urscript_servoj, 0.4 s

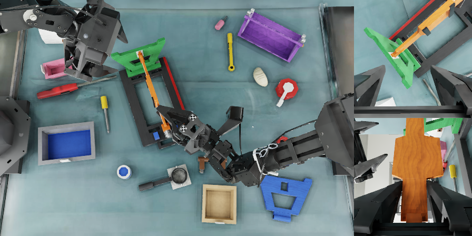R joints 15 34 29 57 -76 67, 42 33 100, 65 76 2, 0 2 -100, 29. L joints 29 -15 34 -20 42 63, 144 129 184, 4 -52 -85, -92 31 -24, 59. Camera -155 2 783, 26 0 -97, 1 -100 0
servoj([0.2554, 0.5995, 0.5062, 0.9997, -1.3269, 1.1695]) # right
rq_move(139) # right
servoj([0.5142, -0.2557, 0.5866, -0.3518, 0.7394, 1.1039]) # left
rq_move(25) # left

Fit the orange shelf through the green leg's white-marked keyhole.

servoj([0.2457, 0.6025, 0.5034, 0.9932, -1.3264, 1.1689]) # right
rq_move(255) # right
rq_move(21) # left
